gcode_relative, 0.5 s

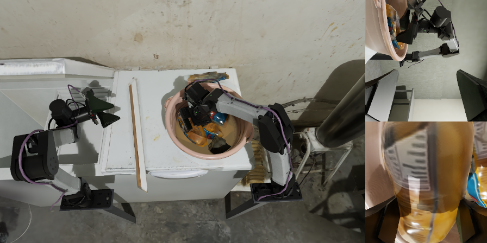R 289 -56 432, 10 37 -92, 42 -86 -30, 73. L 305 271 573, 37 -93 0, 1 0 100, 87. Camera -172 21 1338, 48 -3 -88, -4 -100 1

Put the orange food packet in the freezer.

T1 G91 G1 X5.0 Y-3.1 Z27.2 A6.3 B2.5 C-2.2 S34.4
